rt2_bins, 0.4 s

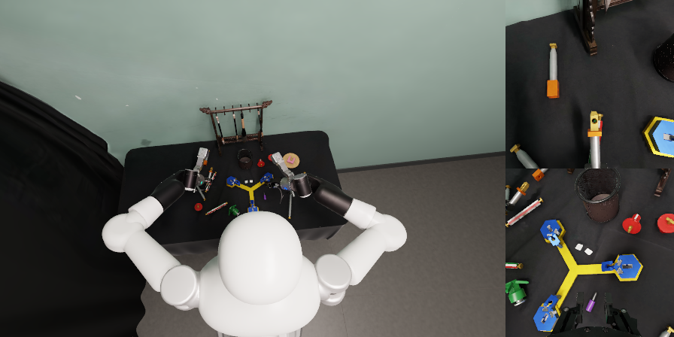R 466 -86 152, 43 47 -77, 49 -84 -24, 26. L 533 240 60, 38 -14 -91, -27 -96 4, 12. Camera 0 -2 1267, 44 0 -90, -5 -100 -2

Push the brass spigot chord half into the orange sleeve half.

0 131 153 128 133 138 118 160 116 95 137 113 110 138 255
